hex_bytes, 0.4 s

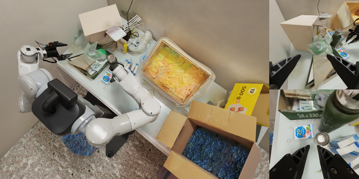R -153 1133 339, -28 93 24, 68 2 73, 26. L -499 999 502, 70 58 41, 51 0 -86, 82. Camera 1231, 0 98 20, 100 0 0

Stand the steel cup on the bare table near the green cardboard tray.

84C83D81C889822661B0C800800800800800800000
